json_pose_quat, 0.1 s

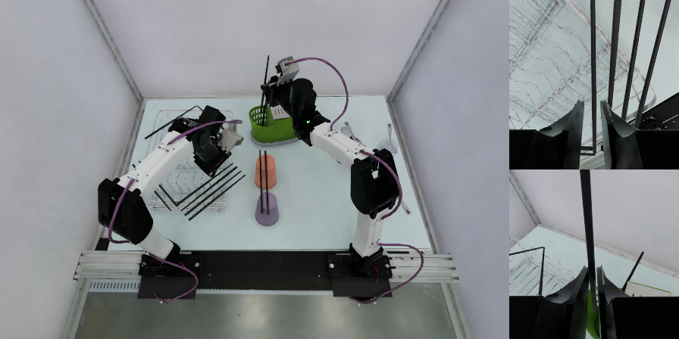R 517 -4 301, 84 54 1, 54 -83 -11, 7. L 269 173 165, 21 -16 -96, -73 -69 -4, 17. Camera -188 7 960, 50 3 -86, 1 -100 -2
{"right": {"position": [0.517, -0.004, 0.301], "rotation": [0.238, -0.685, -0.162, -0.669], "gripper": 0.007}, "left": {"position": [0.269, 0.173, 0.165], "rotation": [0.033, 0.909, -0.395, 0.130], "gripper": 0.017}}

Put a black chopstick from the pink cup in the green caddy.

{"right": {"position": [0.519, -0.002, 0.291], "rotation": [0.238, -0.692, -0.164, -0.661], "gripper": 0.000}, "left": {"position": [0.266, 0.178, 0.149], "rotation": [0.032, 0.915, -0.389, 0.104], "gripper": 0.015}}
